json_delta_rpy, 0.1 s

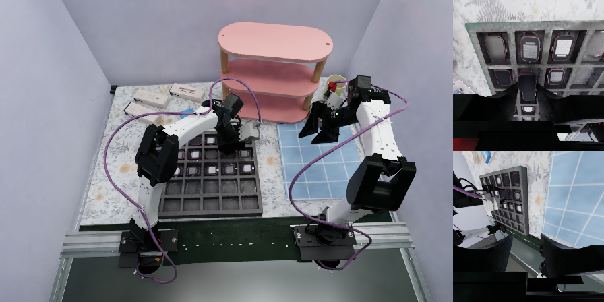R 281 -254 214, 29 58 -76, -2 -79 -61, 63. L 335 15 68, 1 -34 -94, -100 0 -1, 40. Camera -197 9 938, 51 1 -86, -2 -100 -3

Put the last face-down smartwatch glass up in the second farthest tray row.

{"right": {"grip": 0.70}, "left": {"grip": 0.31}}
